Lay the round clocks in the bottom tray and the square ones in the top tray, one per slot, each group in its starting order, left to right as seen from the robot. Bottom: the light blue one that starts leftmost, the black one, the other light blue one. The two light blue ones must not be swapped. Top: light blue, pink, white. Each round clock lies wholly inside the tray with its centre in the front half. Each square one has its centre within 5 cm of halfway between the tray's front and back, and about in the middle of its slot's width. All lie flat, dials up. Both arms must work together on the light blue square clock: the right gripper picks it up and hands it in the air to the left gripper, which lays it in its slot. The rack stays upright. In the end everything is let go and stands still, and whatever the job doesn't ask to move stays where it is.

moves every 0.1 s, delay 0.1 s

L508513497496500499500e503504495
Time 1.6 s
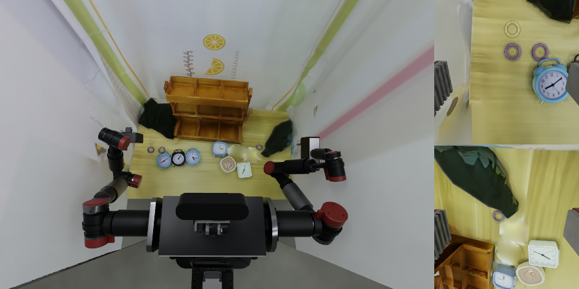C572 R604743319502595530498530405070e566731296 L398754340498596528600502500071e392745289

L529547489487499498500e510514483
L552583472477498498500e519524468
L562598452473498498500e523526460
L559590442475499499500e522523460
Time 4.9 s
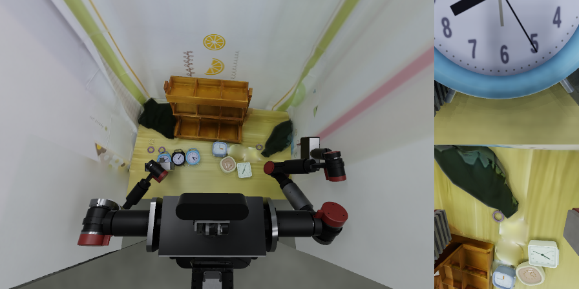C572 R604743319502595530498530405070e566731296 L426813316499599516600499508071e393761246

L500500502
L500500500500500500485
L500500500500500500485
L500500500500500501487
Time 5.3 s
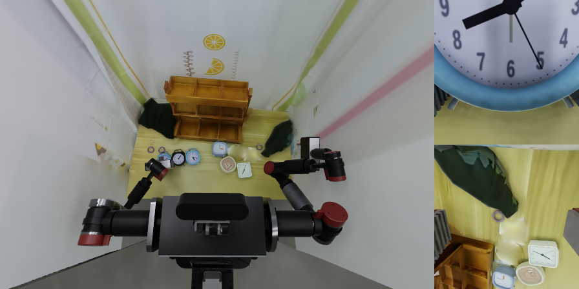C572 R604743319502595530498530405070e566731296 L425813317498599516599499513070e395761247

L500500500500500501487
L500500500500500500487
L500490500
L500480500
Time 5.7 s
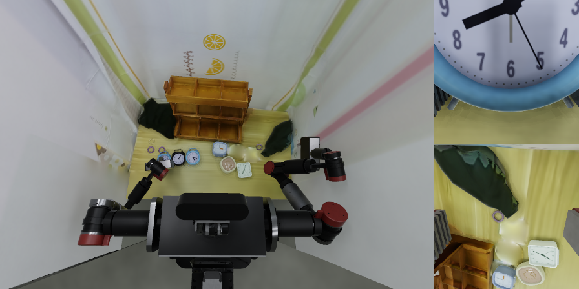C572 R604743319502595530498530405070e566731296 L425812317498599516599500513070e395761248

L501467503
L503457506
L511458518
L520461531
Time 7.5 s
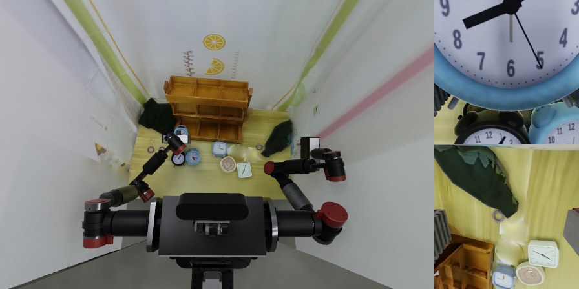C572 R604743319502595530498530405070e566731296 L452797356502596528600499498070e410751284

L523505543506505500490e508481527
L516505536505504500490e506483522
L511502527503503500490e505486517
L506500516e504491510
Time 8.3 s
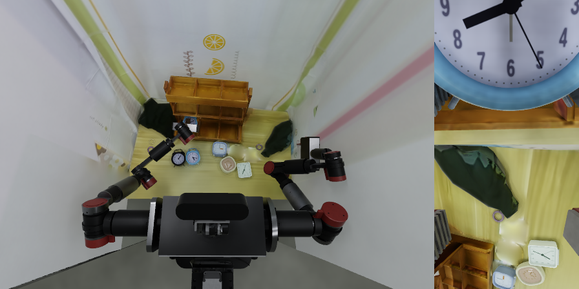C572 R604743319502595530498530405070e566731296 L462800375504594535599499489069e414742296

hold
L500506497501500500490
L499511495502500500490
L499513494
L498513495502500501490
L499513495
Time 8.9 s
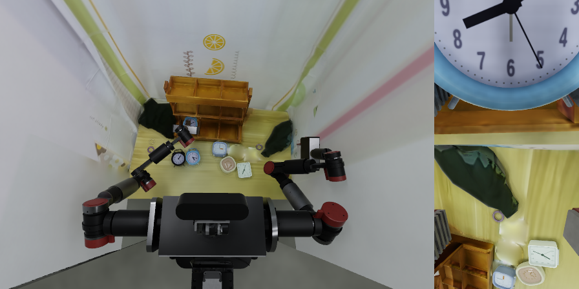C572 R604743319502595530498530405070e566731296 L462804374504593537599500489069e413744293

L499513494501500500490
L499508496
L499506496499500500490
L499507495497500500490
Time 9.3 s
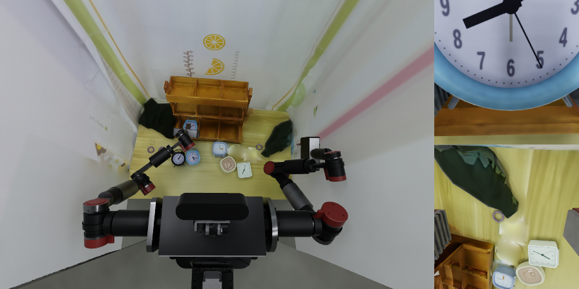C572 R604743319502595530498530405070e566731296 L462808372504592538599500489069e412746291

L499505494494500500490
L499503493492500501490
L500500497492500501490
L501500500492500500490
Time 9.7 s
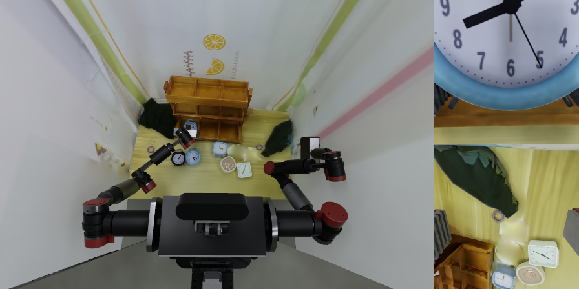C572 R604743319502595530498530405070e566731296 L461810369503595530599500489069e413744293

L501500500495500500490
hold
L500499500500500500514
hold
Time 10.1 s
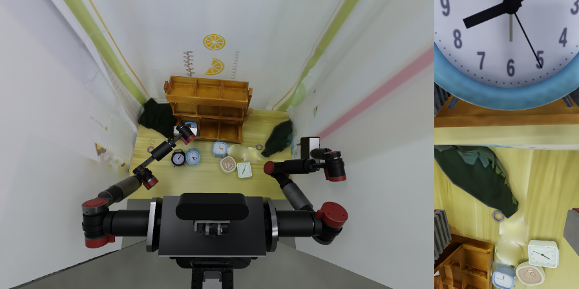C572 R604743319502595530498530405070e566731296 L461810369503597524599500489070e415741296

hold
hold
hold
hold
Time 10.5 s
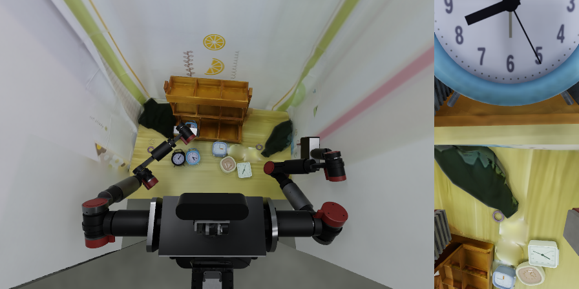C572 R604743319502595530498530405070e566731296 L461810369503597524599500489071e415741296

L500489497
L500477494
L499461491
L498451488
L499471493
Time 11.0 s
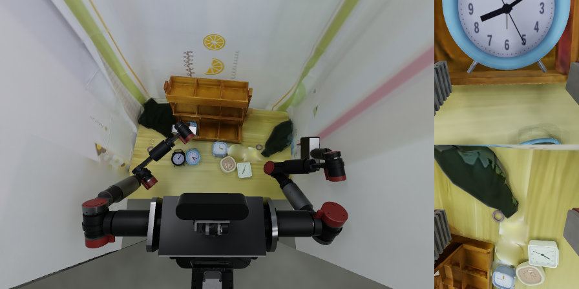C572 R604743319502595530498530405070e566731296 L461798366503597524599500489071e414741296

L500493498
hold
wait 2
L500502494e501504496
L500506479498500500500e504513484
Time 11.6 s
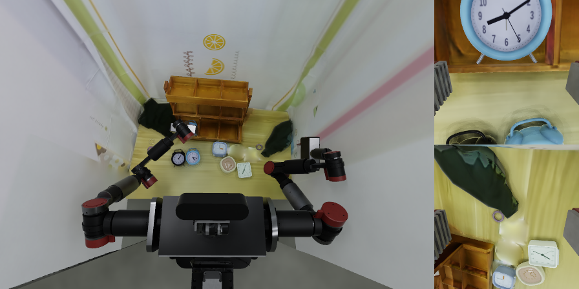C572 R604743319502595530498530405070e566731296 L461792365503597524599499489071e414742295

L498511460497499500500e507524468
L493513445496497500500e509530454
L487513435494495500500e511530445
L482511432493493500500e511526441
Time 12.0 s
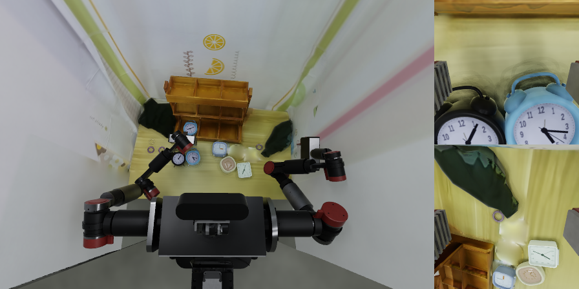C572 R604743319502595530498530405070e566731296 L458796347502598520600499492071e417751282

L478509435493491500500e510520444
L479506447494492501500e508513455
L486504465495494500500e505507471
L495502487498497500500e502502489
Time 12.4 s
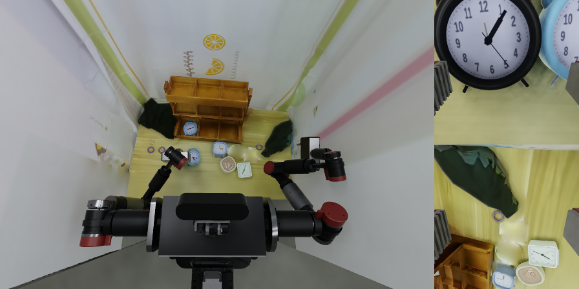C572 R604743319502595530498530405070e566731296 L450799323500599511600500503071e420758261

L499500498
hold
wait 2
L499505496500502500500
L497509492500504500500
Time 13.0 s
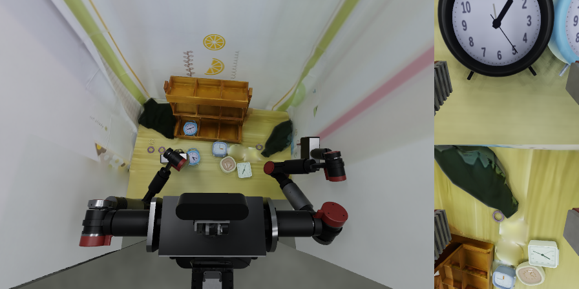C572 R604743319502595530498530405070e566731296 L449800321500599510600500505071e420759259

L497511490500504500500
L497511491500504500500
L497511491499504500500
L497510491499504500500
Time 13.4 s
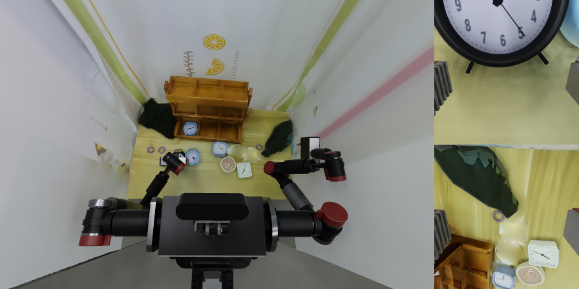C572 R604743319502595530498530405070e566731296 L448804317500599510600500499071e417760255

L498507493
L499509497500502500500
L500512499500503500500
L500513498
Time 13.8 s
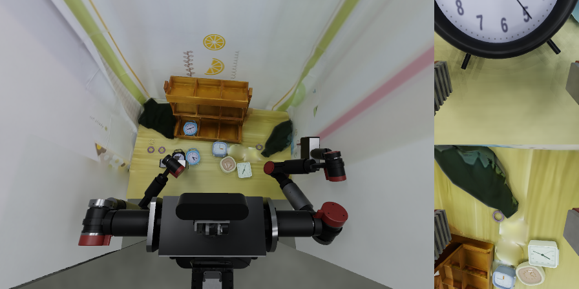C572 R604743319502595530498530405070e566731296 L447808315501600510600500495071e414761252

L499514498500502500500
L499509499
L503504501
L506502502
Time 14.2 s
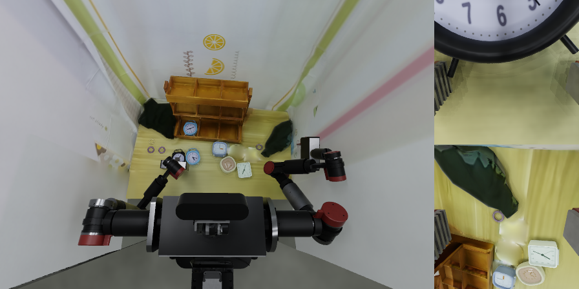C572 R604743319502595530498530405070e566731296 L447812315501600510600500492071e413761251

L504501506500496500500
L501500512500492500500
L498500514501488500500
L496500512501485500500
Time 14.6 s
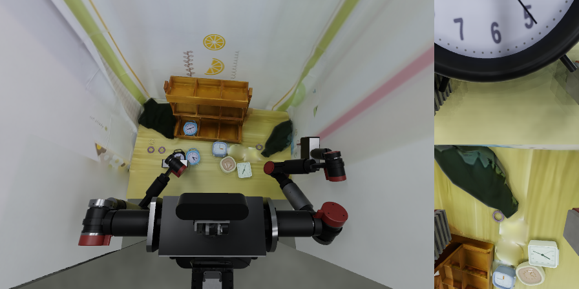C572 R604743319502595530498530405070e566731296 L448813317500600509600500501071e415761252

L498500506500490500500
L500499502
L500500501500500499485
L500500500500500500485
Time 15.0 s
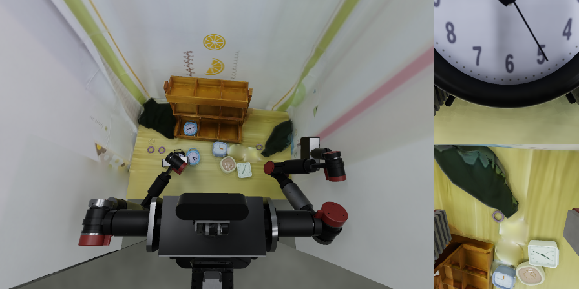C572 R604743319502595530498530405070e566731296 L447813320499600510599500512069e418760253

L500500500500500500491
L500500500500500500491
L500500500500500500491
L500490500
L500480500
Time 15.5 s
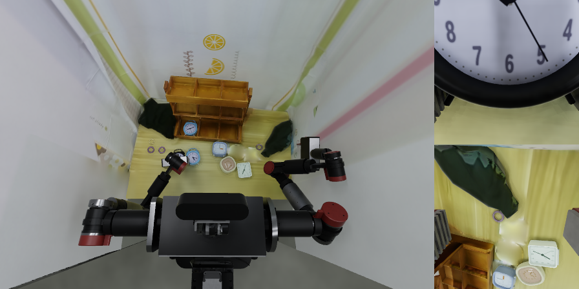C572 R604743319502595530498530405070e566731296 L447813319499600509599500512066e418760254

L502467503
L504456505
L515456517
L524462526
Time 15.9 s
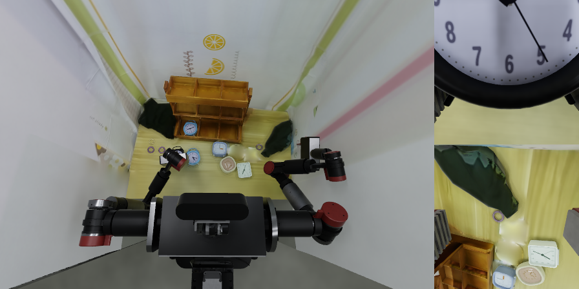C572 R604743319502595530498530405070e566731296 L449798321499600509599500512066e422758259

L516479517
L505493506
hold
hold
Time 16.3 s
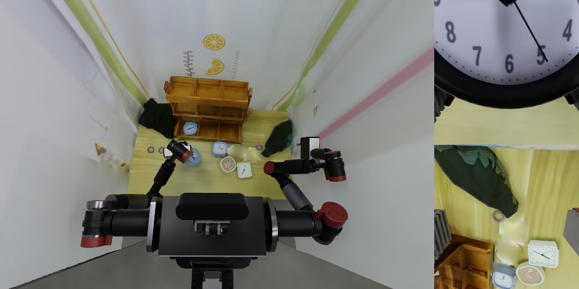C572 R604743319502595530498530405070e566731296 L454790327500599510599499512066e429754268

hold
L502501502e500499502
L509501508501502500490e502497506
L518502516502504500490e503495511
L526503524504506500490e504492517
L532503530505507499490e505489521
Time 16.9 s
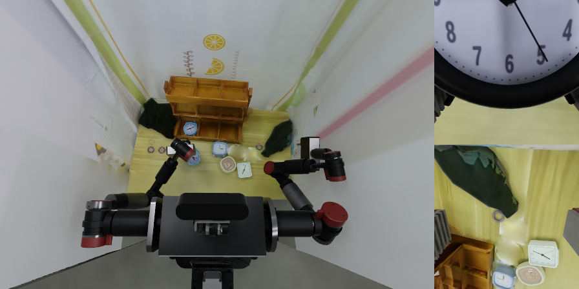C572 R604743319502595530498530405070e566731296 L459791332499599512600500508066e430753271

L536504532504507499490e507487524
L538505533505507500490e508484526
L538505533505507500490e507482527
L537506533505506499490e508479528
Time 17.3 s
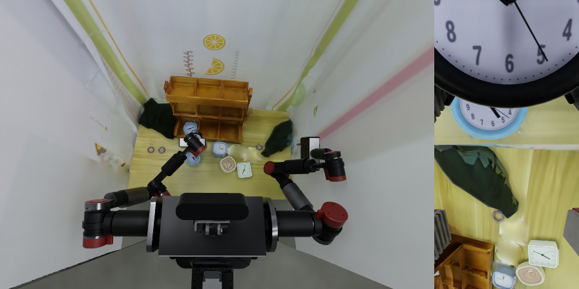C572 R604743319502595530498530405070e566731296 L475794345502598518600499497066e432747281

L533506532504505499490e508478526
L529507531504504500490e509476526
L522508528504503501490e508476523
L517506527503502500490e507477521
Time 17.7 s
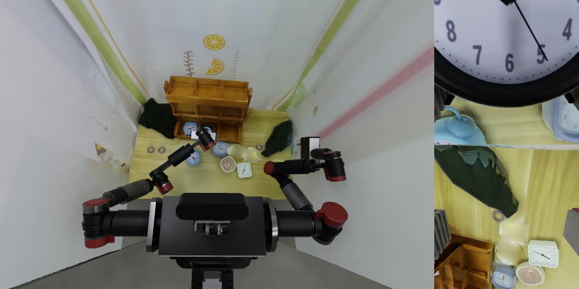C572 R604743319502595530498530405070e566731296 L489798358504597524599499490066e436738292

L512504525503501500490e507478518
L507503522503500500490e506481515
L504502519e505484511
L502500515502500500490e504487508
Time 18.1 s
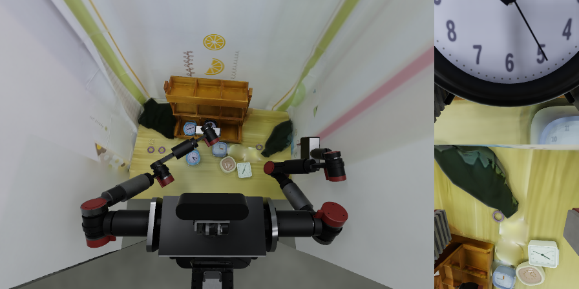C572 R604743319502595530498530405070e566731296 L494800368504596527599499489066e438730299

L502499508e501493505
L501500503e501497502
hold
hold
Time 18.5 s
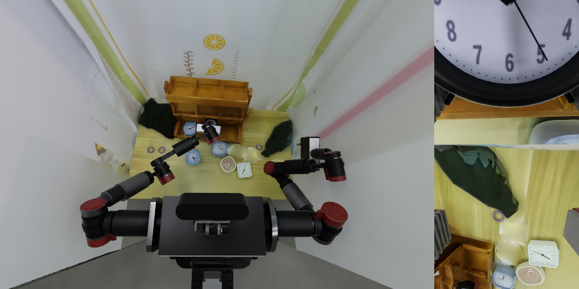C572 R604743319502595530498530405070e566731296 L494801370504596529599499488066e439727301

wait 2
L499505499
L499511497501499500490
L499514495
L499514494
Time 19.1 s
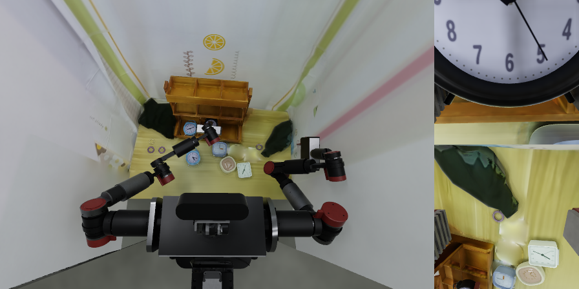C572 R604743319502595530498530405070e566731296 L495803370504595530599499489066e439728300

L499513495
L499514495500499500490
L499509497
L499506497498500500490
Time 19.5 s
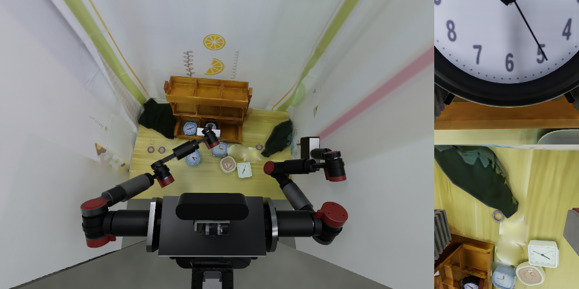C572 R604743319502595530498530405070e566731296 L494808368504595530600499490066e439730299

L499506496497500500490
L499505494495499501490
L501502494493500501490
L501500497492500500490
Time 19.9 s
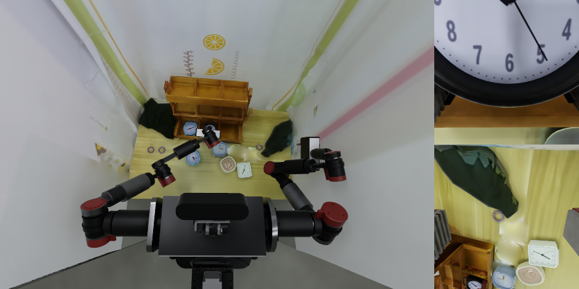C572 R604743319502595530498530405070e566731296 L493811366502597524600500491066e441727299

L501500499490500500490
L501497501495500500490
L500500500500500500490
L500500500500500500490
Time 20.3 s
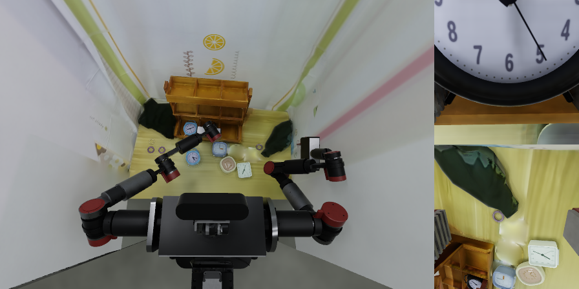C572 R604743319502595530498530405070e566731296 L494810366502598518600499490066e446719303

L496508495497501501490
hold
hold
hold
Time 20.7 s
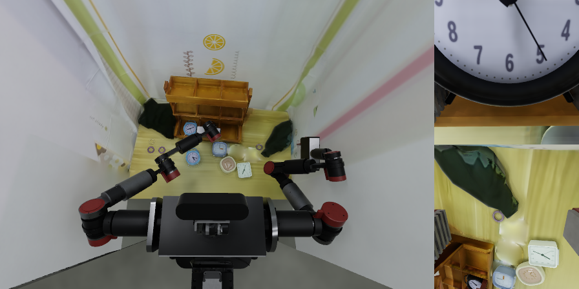C572 R604743319502595530498530405070e566731296 L493811366501599517599500490066e446718303

hold
L500500500500500500514
L500500500500500500505
hold
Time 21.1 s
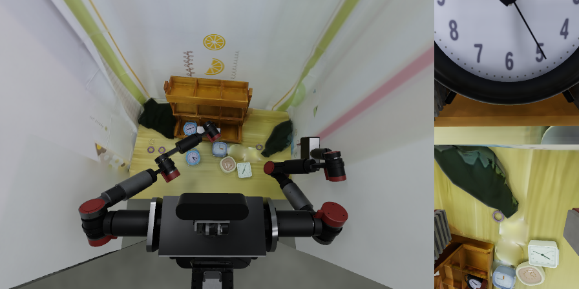C572 R604743319502595530498530405070e566731296 L493811366501599517599500490069e446718303

hold
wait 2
L500488498
L500476496
L492464494
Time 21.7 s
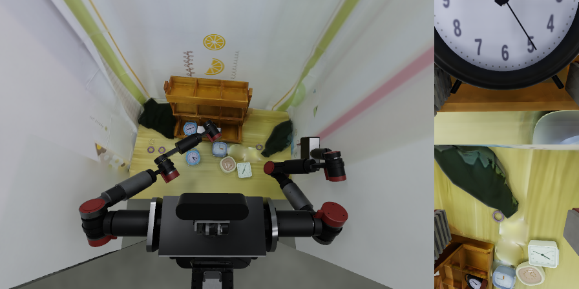C572 R604743319502595530498530405070e566731296 L494807365502599516599500489070e444721302

L486455493
L475454494
L463460493
L456467495
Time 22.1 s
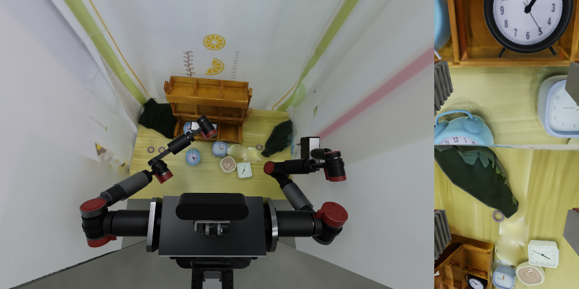C572 R604743319502595530498530405070e566731296 L486788363502599517599500490070e434728302

L452470497
L450471498
L451471498
L473484499
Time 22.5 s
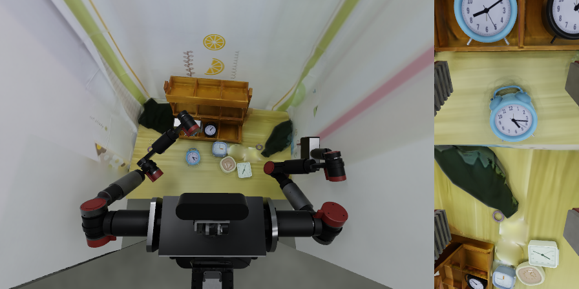C572 R604743319502595530498530405070e566731296 L466775361502599516599500490070e422732304

L493497500e491499503
Le495499502
hold
hold
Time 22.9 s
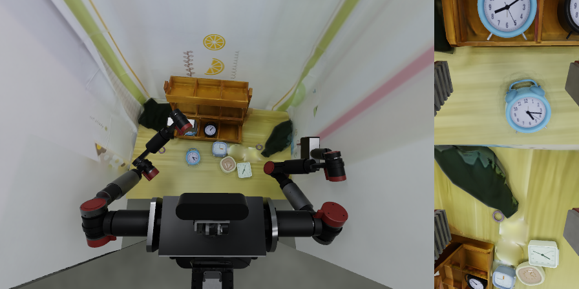C572 R604743319502595530498530405070e566731296 L461773361501599516599500490070e417732304

hold
R494501505500496498500e495502496
R476503519499487494500e484508485
R447506533499477491500e472512472
R416511536500470492500e464513462
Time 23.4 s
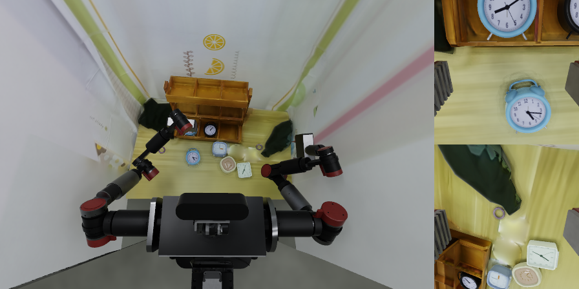C572 R596744325504595530512530405070e562733291 L461773361502599516599500490070e417732304

R398513527501469496500e465510460
R397513514500472500500e470505464
R428509503500482502500e481502476
R471504499500493501500e493501490
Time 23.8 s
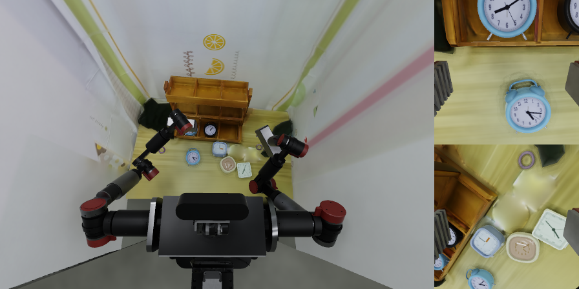C572 R557749334496595531550529418070e549737277 L461773361502599516599500490070e417732304

R495500499
hold
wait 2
R497499503501499499500e500500500
R485496510503493498500e500500501
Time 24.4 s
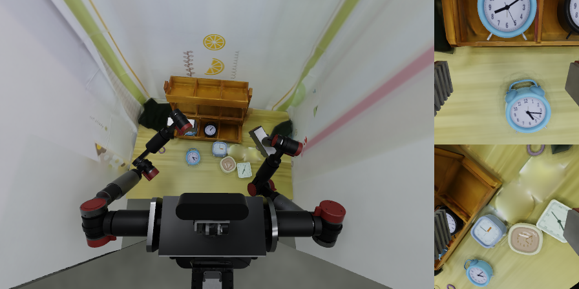C572 R553749334495595531553529420070e547737275 L461773361502599516599500490070e417732304

R468493519507485496500e500499502
R452491523509480494500e500499502
R435492523510474493500e500498504
R421496518510470493500e501498505
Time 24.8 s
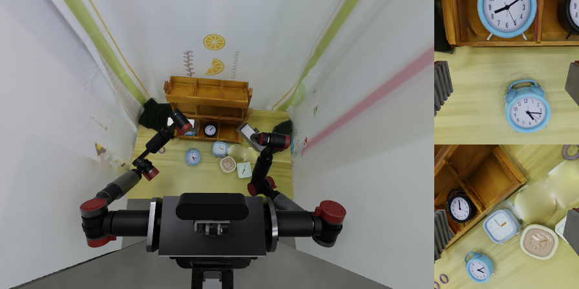C572 R537747342493592539572532439070e547737276 L461773361502599516599500490070e417732304

R411504507509468493500e501499506
R409515495507468494500e502499506
R411529483504469494500e502499507
R421542472500472493500e503498507
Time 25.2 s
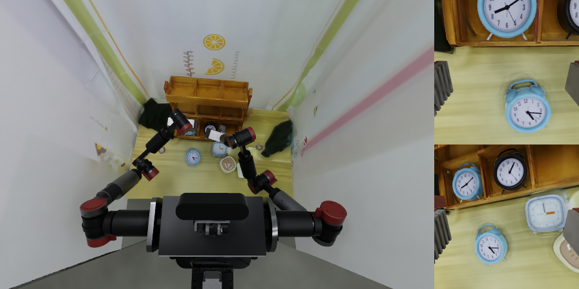C572 R498751344481588543594529483070e548736279 L461773361502599516599500490070e417732304

R435553467498475492500e503497509
R452559466495480493500e504498508
R471562469493486493500e503498508
R484561474493490493500e504498508
